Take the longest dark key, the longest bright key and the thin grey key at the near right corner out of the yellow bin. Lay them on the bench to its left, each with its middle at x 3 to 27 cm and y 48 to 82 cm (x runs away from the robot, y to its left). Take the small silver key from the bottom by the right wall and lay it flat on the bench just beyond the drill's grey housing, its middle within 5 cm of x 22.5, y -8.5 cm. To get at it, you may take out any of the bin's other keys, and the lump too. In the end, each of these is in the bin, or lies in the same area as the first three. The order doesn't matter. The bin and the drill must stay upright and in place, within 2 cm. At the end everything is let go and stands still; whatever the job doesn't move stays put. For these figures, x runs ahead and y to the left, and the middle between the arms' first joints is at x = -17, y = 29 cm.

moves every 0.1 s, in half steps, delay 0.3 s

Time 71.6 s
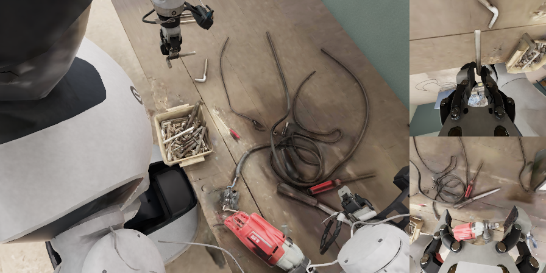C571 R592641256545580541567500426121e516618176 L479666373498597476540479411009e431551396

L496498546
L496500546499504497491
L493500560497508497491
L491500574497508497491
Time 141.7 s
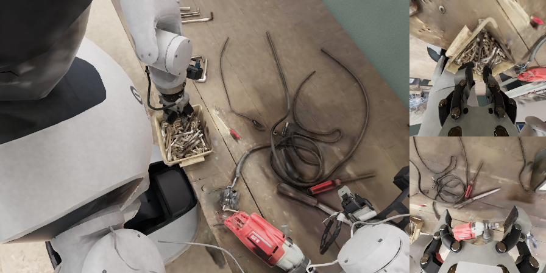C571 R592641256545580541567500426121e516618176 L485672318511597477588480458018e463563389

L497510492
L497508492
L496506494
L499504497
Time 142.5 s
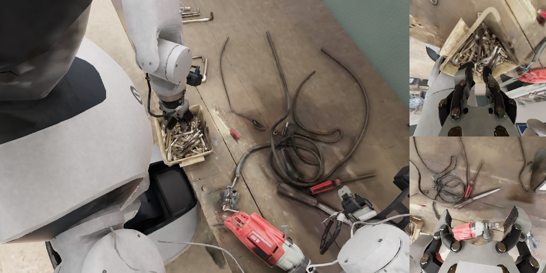C571 R592641256545580541567500426121e516618176 L485675315511597477588480458018e467566387

L498504499499500502495
L500508500499498502495
L500512500
L500510500
L499510502
L500512500
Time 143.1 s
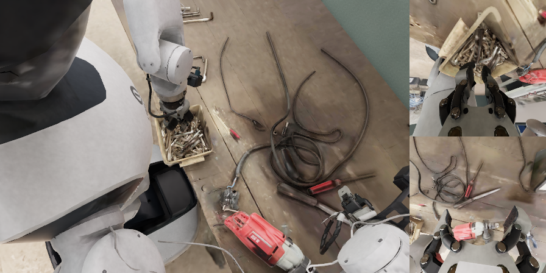C571 R592641256545580541567500426121e516618176 L485676315511597477589480458014e468566387

L500512500
L500512500
L500512500
L498510499
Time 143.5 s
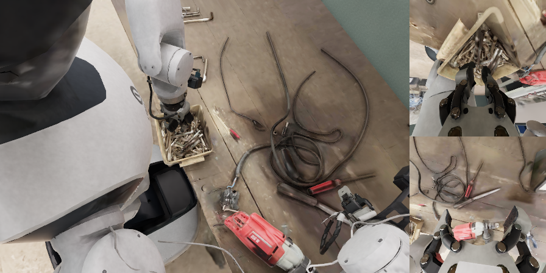C571 R592641256545580541567500426121e516618176 L485678315510597477589480458014e469568386

L498510499
L500512500
L500512500
L500506500
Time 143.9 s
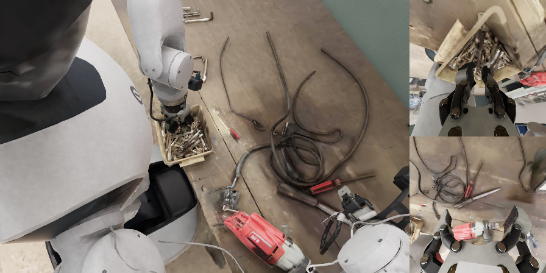C571 R592641256545580541567500426121e516618176 L485680314510597477589480458014e470569386

hold
hold
hold
L499502502500500500486
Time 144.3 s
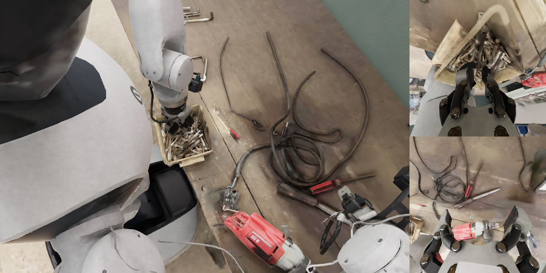C571 R592641256545580541567500426121e516618176 L485681314510597477589480458014e471570385

L499500502500500500486
L499500502500500500495
L499500502500500500495
L499500502500500500495
hold
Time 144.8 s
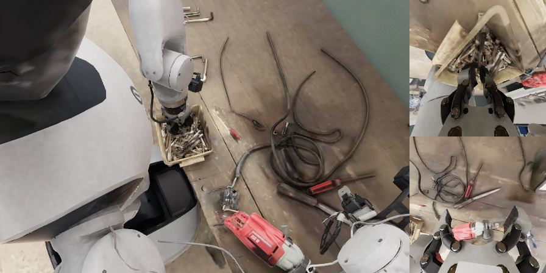C571 R592641256545580541567500426121e516618176 L485681314511597477589480458005e471570386

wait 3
L498478499
L496456498
L503434499
L506422500
L521438522497492492495
L536458545495484487495
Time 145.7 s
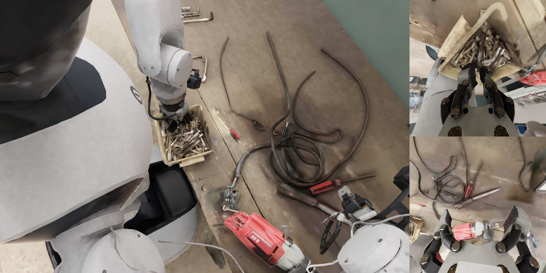C571 R592641256545580541567500426121e516618176 L484676315509597477589482459005e468566387

L530476549496482490495e435506549
L529486551493482491495e436520550
L531496556492480488495
L534500564492476488495
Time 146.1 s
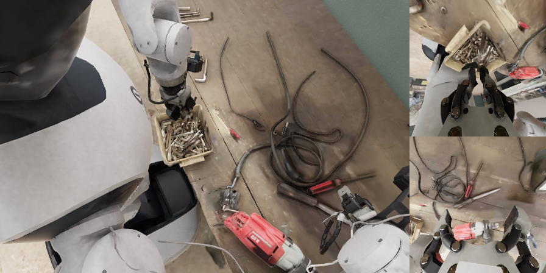C571 R592641256545580541567500426121e516618176 L489665322517596476591475467005e455562394

L519498538496486494495
L523498540496486494495
L531498552493482491495
L537500567492476488495
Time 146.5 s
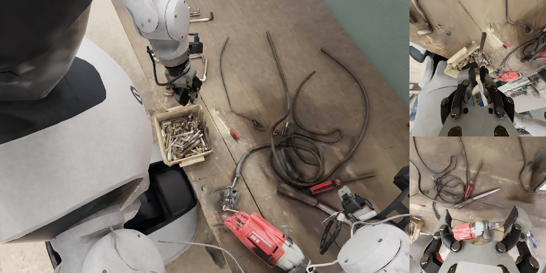C571 R592641256545580541567500426121e516618176 L494664332527593475592468480005e442566402

L537498567492476488495
L538498565492478488495
L540498566492478488495e447538519
L525498540497486492495e467528512
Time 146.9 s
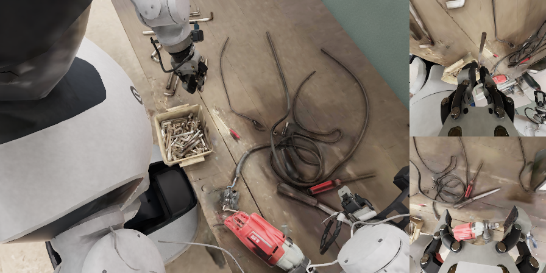C571 R592641256545580541567500426121e516618176 L500664344537589475592461494005e433570406

L523506540497486492495
L531510552494482489495
L534516564491478490495
L523538548494484493495
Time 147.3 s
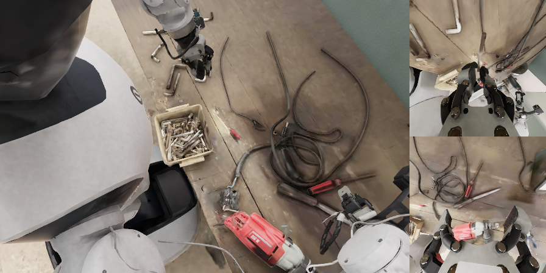C571 R592641256545580541567500426121e516618176 L506665353546586476589454506005e425575409

L515554532498488495495
L508556518498492499495
L505542513
L503534508e510520502
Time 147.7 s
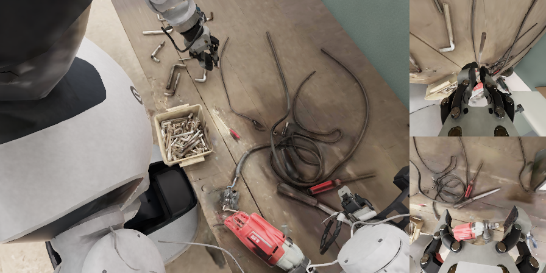C571 R592641256545580541567500426121e516618176 L511670363554582479584449517005e423579410

L501530503e507520503
L501524498
L503518499
L503514497
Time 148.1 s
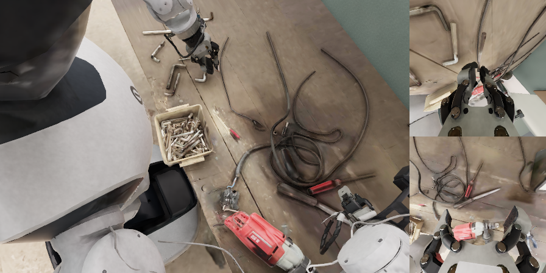C571 R592641256545580541567500426121e516618176 L511679365554582479584450520005e426582410

L504512500
L503510499
L503510499
L503510499
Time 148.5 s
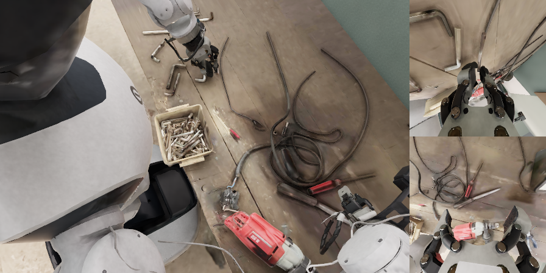C571 R592641256545580541567500426121e516618176 L511682365554582479584450520005e428584411

L503510499
L502506501
hold
hold
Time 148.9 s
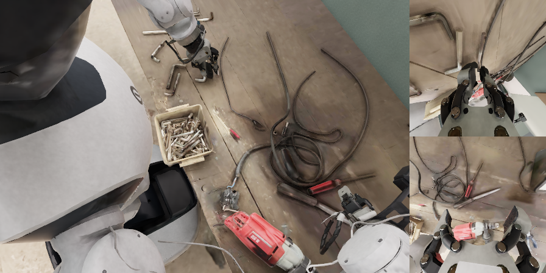C571 R592641256545580541567500426121e516618176 L511684365554582479584449520005e429585411

hold
L503498499499500497514
L503498499499500497509
L500500500500500500507
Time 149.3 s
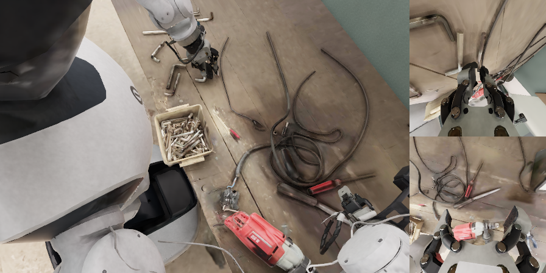C571 R592641256545580541567500426121e516618176 L511685365554582479584450520005e430585411

hold
hold
hold
L500472500
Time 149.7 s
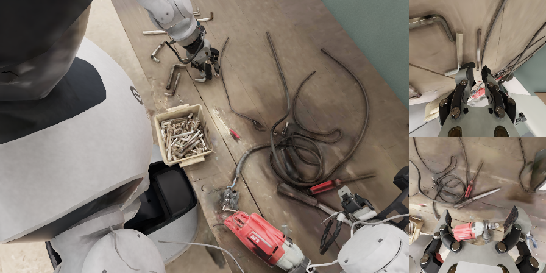C571 R592641256545580541567500426121e516618176 L512685365554581479584449520014e429585411

L500444500
L499422487503510499500
L492416473507522499500
L487440462512530498500
L485468457513534499500
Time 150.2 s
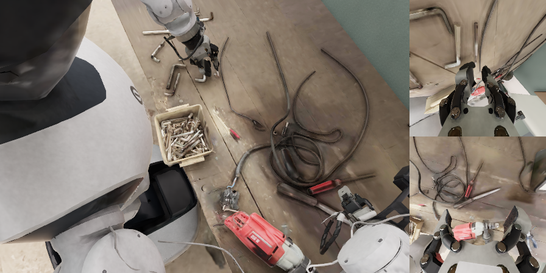C571 R592641256545580541567500426121e516618176 L510676364552582478585450517014e426582410

L480490453512536503500e513498499
L480496453512536503500e520500499
L479500452510536502500
L475500451510536502500
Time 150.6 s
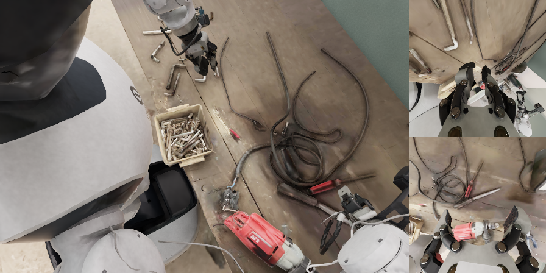C571 R592641256545580541567500426121e516618176 L507669357547584475587450496014e424579410

L476500453512536503500
L478500454512536503500
L478500454512536503500
L478500454512536503500
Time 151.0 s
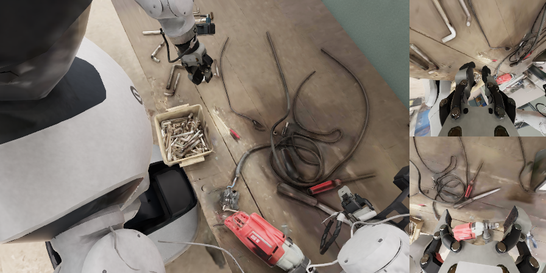C571 R592641256545580541567500426121e516618176 L502669348538588470582454467014e430577409

L479500452512538503500
L478500454512538503500
L476500453512536503500
L478500454514536503500
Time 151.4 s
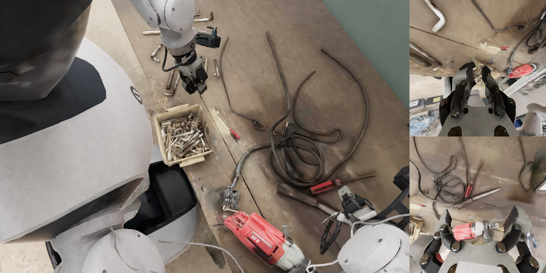C571 R592641256545580541567500426121e516618176 L497669339528591470571459443014e439573406

L478500454514538503500
L478500454512536503500
L475500455512536503500e558462448
L475500455512538503500e559456440
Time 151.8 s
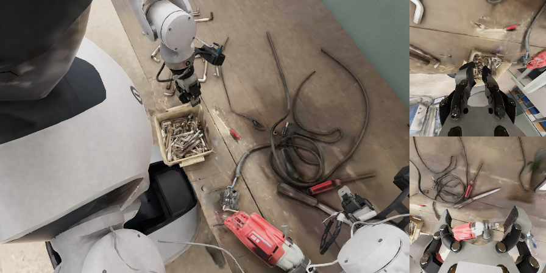C571 R592641256545580541567500426121e516618176 L493669330518594472554467423014e450569400

L479506461513536501500
L483510463512530503500
L488508471508522501500
L492512482504514502500e528482458
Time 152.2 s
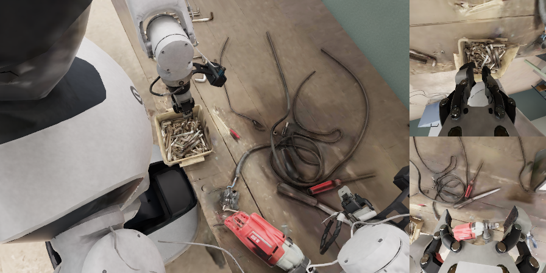C571 R592641256545580541567500426121e516618176 L488670322510597477533475409014e461563390

L494518489502508501500e524482462
L497518497504506500500
L500516496
L500514496502504501500
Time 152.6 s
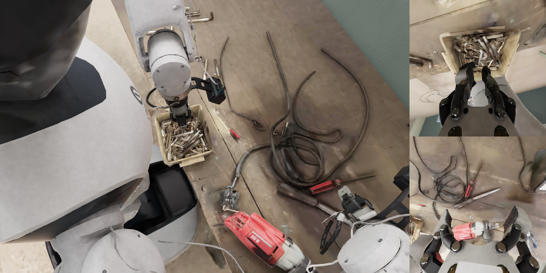C571 R592641256545580541567500426121e516618176 L487672317506598479523478405014e468561383

L498512495
L497512497502504501500e511494479
L497512497e512492477
L498510499
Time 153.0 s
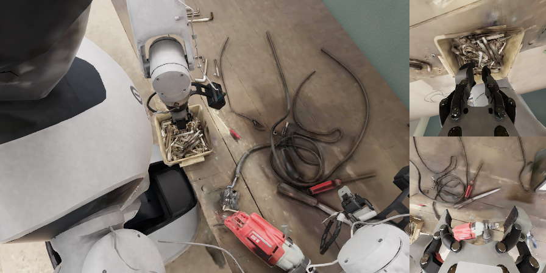C571 R592641256545580541567500426121e516618176 L487675316506598480520480404014e471561379

L500506500
hold
hold
hold
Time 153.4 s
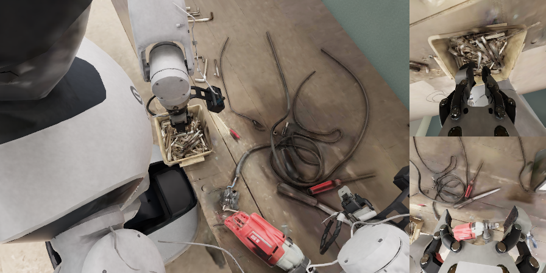C571 R592641256545580541567500426121e516618176 L486676316506598481519480404014e473561376

L501504498500504500500
L502508496500508500500
L500510496499508502500
L499512497499506502500
L501512498
L498512499
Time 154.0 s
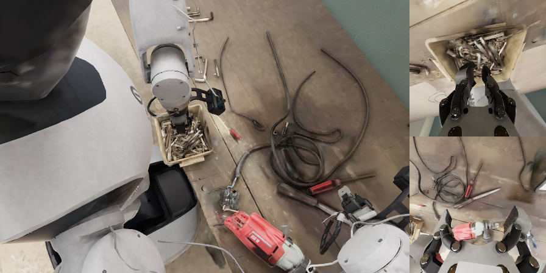C571 R592641256545580541567500426121e516618176 L486678315505598480515480403014e474561375

L500510500
L500510500
L501510498
L501510498
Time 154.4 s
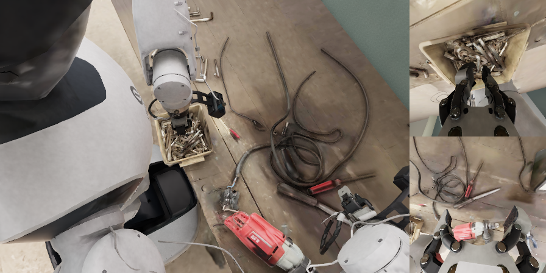C571 R592641256545580541567500426121e516618176 L486680315504598480513480403014e476563375

L501510498
L500512500
L500510500
L500506500
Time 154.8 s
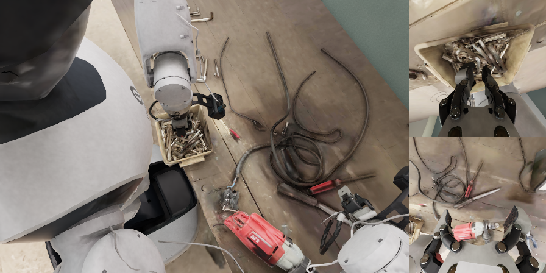C571 R592641256545580541567500426121e516618176 L487681314504598480513480403014e477564374

hold
hold
hold
L500500500500500500486
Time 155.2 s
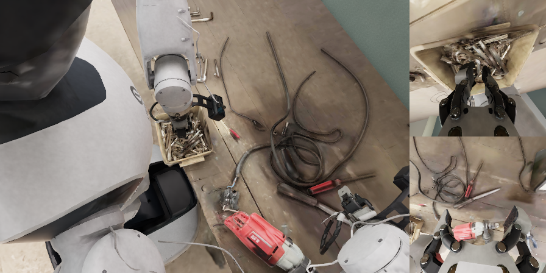C571 R592641256545580541567500426121e516618176 L487683314504598480514480403014e477565374

L500500500500500500486
L500500500502500501494
L500500500502500501494
L500500500500500500494
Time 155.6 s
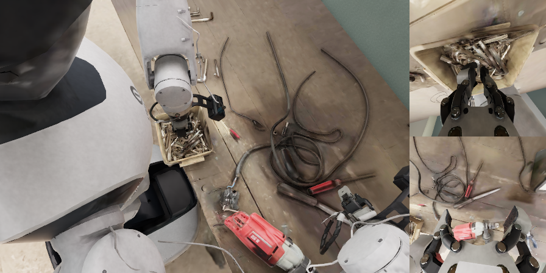C571 R592641256545580541567500426121e516618176 L487683314504598480513480403006e477565374

hold
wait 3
L500474500
L500448500
L498428504
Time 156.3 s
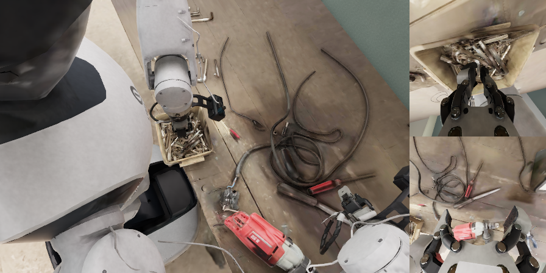C571 R592641256545580541567500426121e516618176 L487683314504598481513480403006e477565374

L502422512501498498500
L497446540502492501500
L490474561501486503500
L500500500500500500500
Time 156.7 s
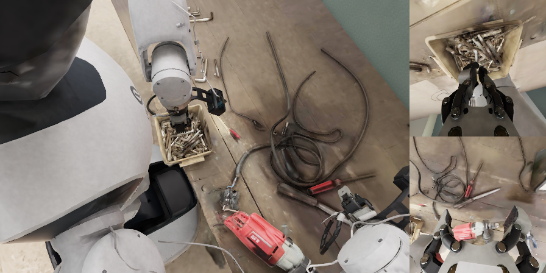C571 R592641256545580541567500426121e516618176 L486671315503598481515480403000e471558377

L500500500500500500500
L497498507
L498498514
hold
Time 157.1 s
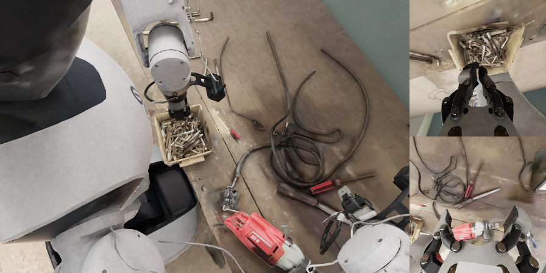C571 R592641256545580541567500426121e516618176 L486668319503598481517481403000e465554380

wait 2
L501504492508500506514
L503508482517500511513
L508514469523500514510
L511516468523500514500e555490393
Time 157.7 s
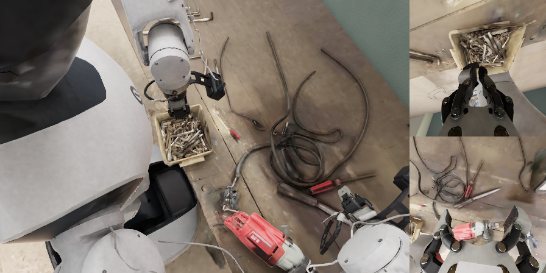C571 R592641256545580541567500426121e516618176 L485668321502599484520484403002e467554377

L511514474516502509500e533482403
L510514491510502502500
L503518497506500502500
L500518496e509496456
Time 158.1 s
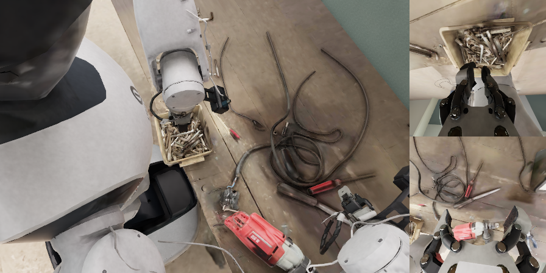C571 R592641256545580541567500426121e516618176 L486671315493600496521498402012e475554365

L499516497503500503500e506490453
L503512503506500502500
L503512499
L499512497504500502500
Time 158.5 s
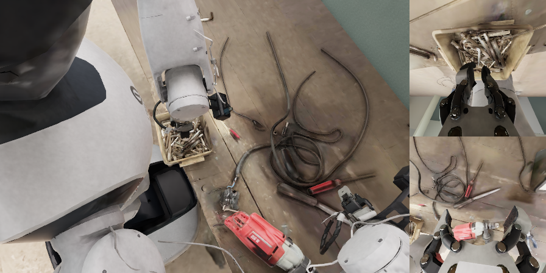C571 R592641256545580541567500426121e516618176 L487674314490600500521502402012e478553355

L499512497e508504475
L501508498e504500480
L502504501
hold
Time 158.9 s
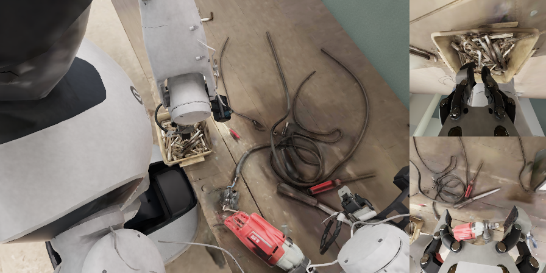C571 R592641256545580541567500426121e516618176 L487676314489599503521505402012e479553351

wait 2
L503504499497500497500
L503508499495502491500
L497506501496502494500
L495508502495502496500
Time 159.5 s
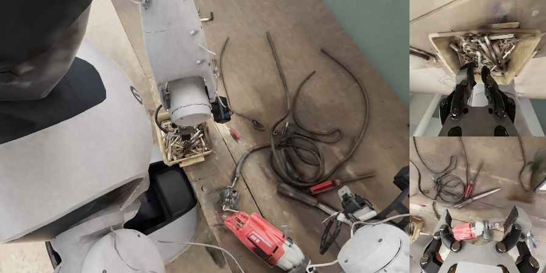C571 R592641256545580541567500426121e516618176 L487677314490599503521505402012e479553349

L501510503494502493500
L499508502495500496500
L497508501
L497510501
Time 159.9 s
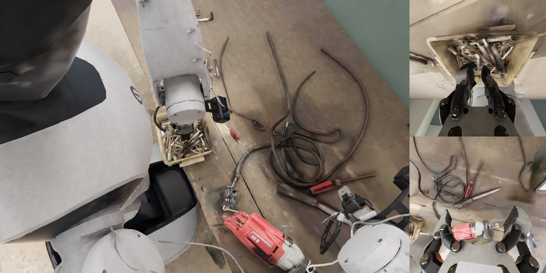C571 R592641256545580541567500426121e516618176 L487679314496600499519499402012e479553351

L497510501
L498510499e508516512
L500512500e510518513
L499510497
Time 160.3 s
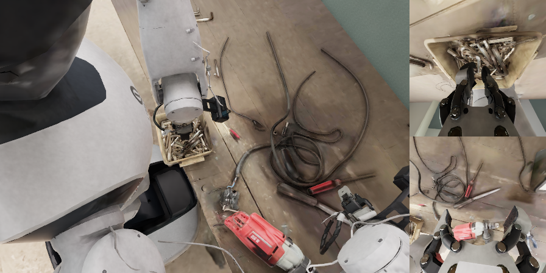C571 R592641256545580541567500426121e516618176 L487680314496600498520498402012e480554352

L501510498
L500510500
L500510500
L500506500
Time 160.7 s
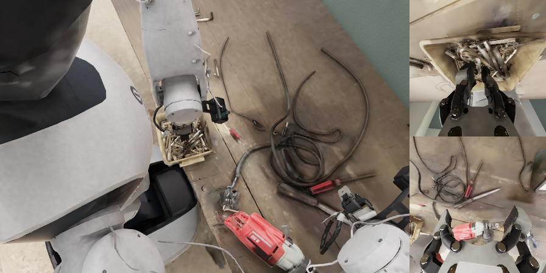C571 R592641256545580541567500426121e516618176 L487682314496600498520498402012e481557353

hold
hold
hold
hold
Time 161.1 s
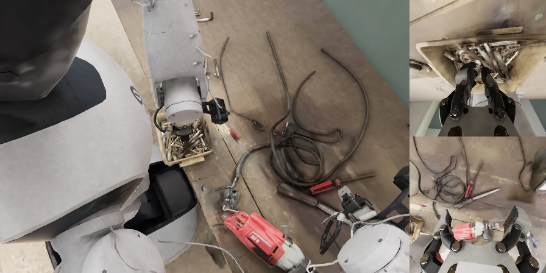C571 R592641256545580541567500426121e516618176 L487683314496600498520498402012e482558353

L500500500501500498487
L500500500500500500487
L496500498500500500493
L496500498500500500494
L496500498500500500494
hold
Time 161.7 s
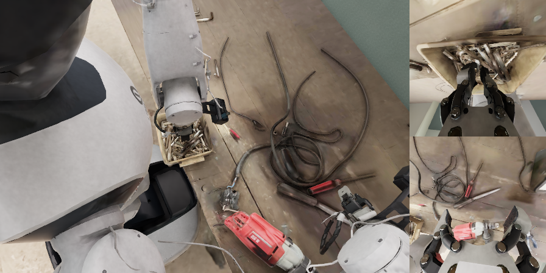C571 R592641256545580541567500426121e516618176 L487684314497600498520498402007e482558353

hold
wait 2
L497474501
L499448502
L505428504
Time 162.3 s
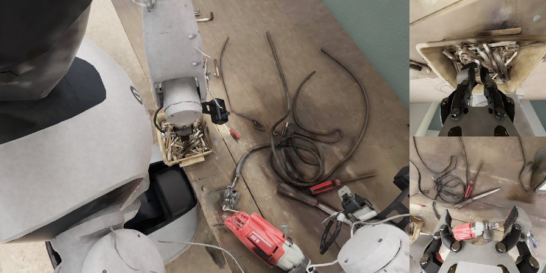C571 R592641256545580541567500426121e516618176 L487684314497600498520498402007e481557353

L508422507
L502444533498492499494
L494470558498486499494
L489484565498484499494
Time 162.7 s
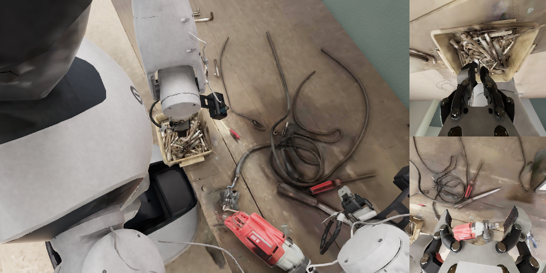C571 R592641256545580541567500426121e516618176 L485671315495600498520499402006e475550357

L486490566497484501494
L486496570497484501494
L485500574497482501494
L492498546497488501494
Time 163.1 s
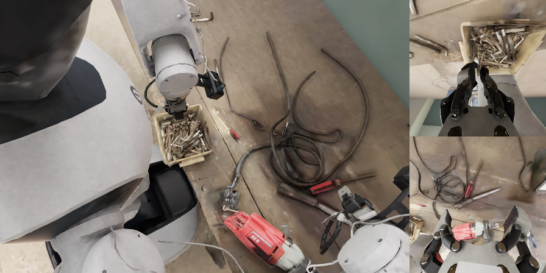C571 R592641256545580541567500426121e516618176 L482667326494600495529497404006e466545366

L490498546497488501494
L486498559498486499494
L481500572497482501494
L493498545498488499494e463506537
